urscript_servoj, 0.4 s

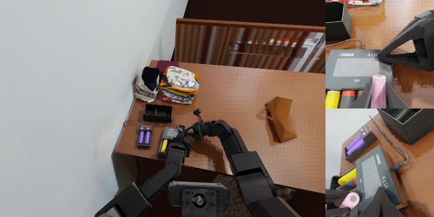R joints -39 6 17 -37 -52 57 57, 531 -28 44, 11 88 -46, 76 -38 -53, 0. L joints 19 -4 -47 88 11 36 -47, 478 -6 56, 78 -17 -60, -21 -98 0, 17. Camera 0 48 871, 63 4 -77, 5 -100 -1
servoj([-0.6849, 0.1113, 0.2898, -0.6521, -0.9089, 0.9904, 0.9871]) # right
rq_move(255) # right
servoj([0.3310, -0.0655, -0.8274, 1.5444, 0.1846, 0.6244, -0.8260]) # left
rq_move(211) # left

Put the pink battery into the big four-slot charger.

servoj([-0.6617, 0.1175, 0.2959, -0.6363, -0.8962, 0.9834, 0.9866]) # right
servoj([0.3282, -0.0694, -0.8363, 1.5544, 0.1758, 0.6367, -0.9758]) # left
rq_move(255) # left
